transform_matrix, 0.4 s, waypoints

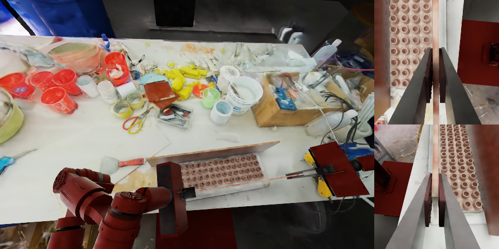R 303 -298 194, -6 74 -67, 100 9 1, 5. L 267 95 191, 4 -39 -92, -100 -9 -1, 5. Camera 257 136 739, 45 -9 -89, -6 -100 7
right matrix: -0.066 0.996 -0.062 0.303 0.668 0.090 0.739 -0.298 0.741 0.007 -0.671 0.194; gripper: 0.005
left matrix: 0.080 -0.996 0.043 0.267 -0.918 -0.090 -0.386 0.095 0.388 -0.008 -0.922 0.191; gripper: 0.005

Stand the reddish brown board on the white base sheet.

right matrix: -0.052 0.997 -0.063 0.301 0.671 0.081 0.737 -0.309 0.740 -0.004 -0.673 0.148; gripper: 0.000
left matrix: 0.076 -0.996 0.043 0.267 -0.920 -0.086 -0.383 0.084 0.386 -0.010 -0.923 0.145; gripper: 0.000
